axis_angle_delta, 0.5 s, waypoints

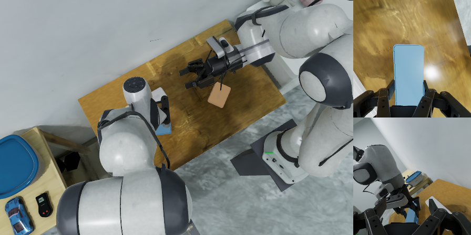R 418 -60 213, 17 98 -12, 80 -21 -56, 87. L 352 129 42, -22 6 -97, -88 41 22, 59. Camera 125 140 1103, 20 -12 -97, -51 -86 0

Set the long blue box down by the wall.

right position: 0.0 0.0 0.0
left position: 3.6 -4.2 8.4; rotation: -0.78 0.42 0.46 35.7; gripper: 1.8
